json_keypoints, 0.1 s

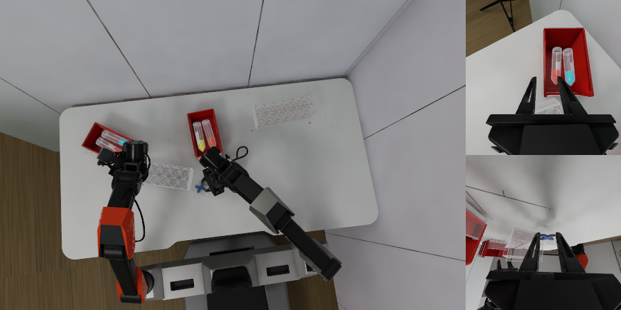R 328 57 33, -11 49 -87, -95 -32 -6, 27. L 452 359 95, 41 67 -62, 85 -53 -1, 38. Camera 223 -9 1245, 17 -4 -98, -12 -99 2
{"right": {"points": [341.5, -1.7, 136.6, 350.7, 64.5, 34.1, 305.8, 49.4, 31.4]}, "left": {"points": [402.2, 277.9, 168.8, 476.3, 343.2, 94.6, 427.0, 373.9, 95.2]}}

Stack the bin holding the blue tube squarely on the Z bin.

{"right": {"points": [337.9, -1.4, 140.8, 348.2, 62.8, 37.7, 307.8, 47.7, 33.3]}, "left": {"points": [406.5, 284.2, 162.5, 482.7, 348.2, 88.3, 429.3, 381.5, 88.9]}}
